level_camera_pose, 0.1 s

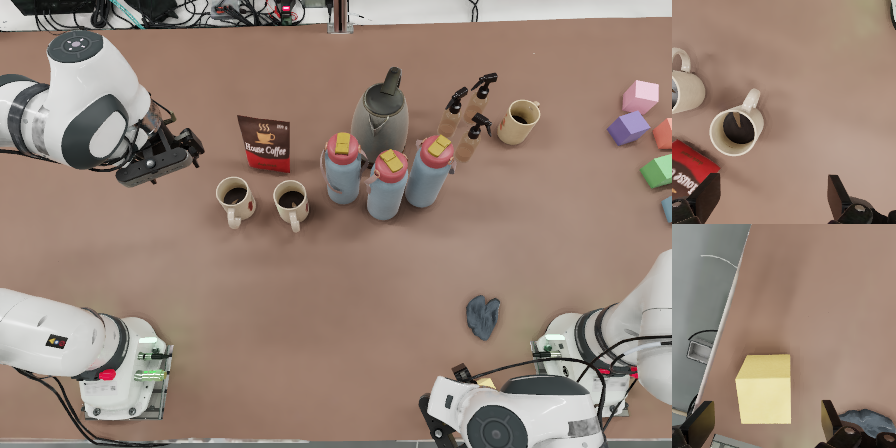R 264 924 -26, 22 97 8, -40 2 91, 86. L -353 772 418, 0 100 1, -92 0 -40, 85. Camera 1036, -2 93 36, 100 2 0
R566731244522597508460502591086 L412693355500600501408500460085

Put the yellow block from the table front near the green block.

R569730243523597511459500591086 L412693355499600501408500460086
